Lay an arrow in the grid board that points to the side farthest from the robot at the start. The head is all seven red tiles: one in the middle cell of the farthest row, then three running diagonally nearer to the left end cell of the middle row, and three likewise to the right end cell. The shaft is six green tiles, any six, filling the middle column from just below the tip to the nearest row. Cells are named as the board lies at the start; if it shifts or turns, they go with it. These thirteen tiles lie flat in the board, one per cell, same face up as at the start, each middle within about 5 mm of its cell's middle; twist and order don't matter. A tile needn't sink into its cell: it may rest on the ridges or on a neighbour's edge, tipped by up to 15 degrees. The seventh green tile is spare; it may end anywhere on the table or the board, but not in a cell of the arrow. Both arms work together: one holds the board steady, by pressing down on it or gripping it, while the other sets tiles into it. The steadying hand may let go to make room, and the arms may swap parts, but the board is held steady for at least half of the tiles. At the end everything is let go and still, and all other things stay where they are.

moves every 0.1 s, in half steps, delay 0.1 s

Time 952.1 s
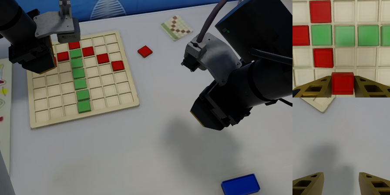C556 R528618322462587530564501577041 L455632355529595508525501403023

L500494500
L499494502
L500494500
L499494502
L499494502
L499492502
L499492502
L499492502
L499492502
L499494502
L499494502
L499494502
L499496502
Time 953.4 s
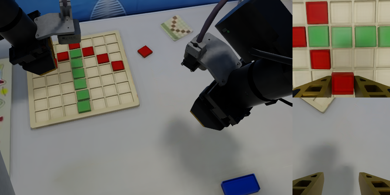C556 R528618322462587530564501577041 L455632355530595508524500403022

hold
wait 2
L496510501496498501504
L492520500494498500500
L491518501
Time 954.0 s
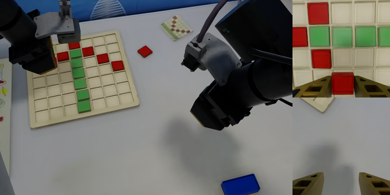C556 R528618322462587530564501577041 L455632355530595508524501403023

L491518501
L491518501
L493518502
L493518502
L493518502
L493518502
L493516502
L495512503
L497504503
